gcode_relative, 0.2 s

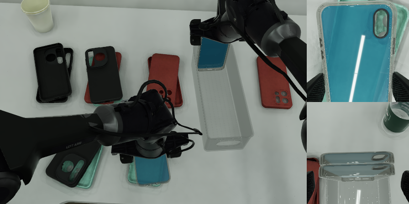R 530 -137 133, 51 7 -86, 12 -99 -1, 99. L 272 -1 28, 10 2 -100, 21 -98 0, 74. Camera 20 -28 691, 50 4 -86, 8 -100 0

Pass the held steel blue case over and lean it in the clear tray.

T1 G91 G1 X-10.2 Y0.4 Z13.2 A0.3 B0.4 C-0.1 S99.6
T2 G91 G1 X-0.6 Y0.2 Z16.0 A0.4 B-0.4 C-0.3 S64.1
